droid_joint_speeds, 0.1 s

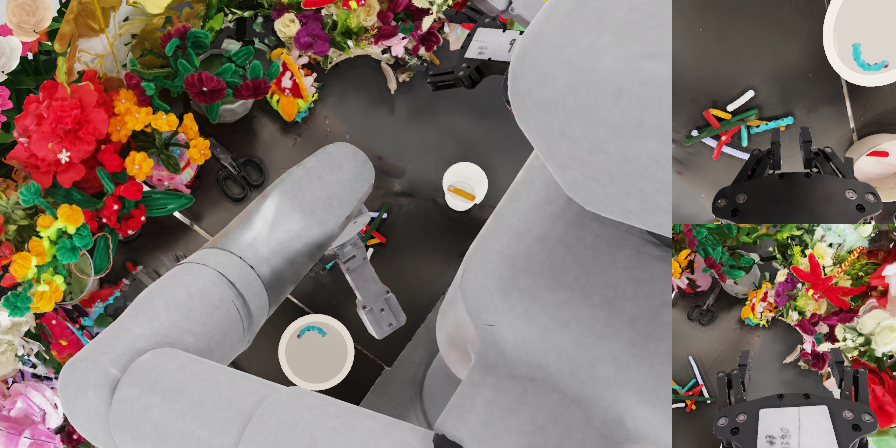R joints -57 13 1 -129 7 15 0, 268 -226 229, 82 11 -56, 15 -99 3, 70. L joints -58 10 121 -81 45 -17 -52, 251 18 47, -1 -1 -100, 34 94 -1, 17. Camera 63 261 1249, 17 -23 -96, -81 -59 0

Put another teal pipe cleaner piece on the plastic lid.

[0.00, 0.00, 0.00, 0.00, 0.00, 0.00, 0.00, 0.00, -0.39, -0.33, 0.56, 0.04, 1.23, -0.98, 1.08, 0.75]
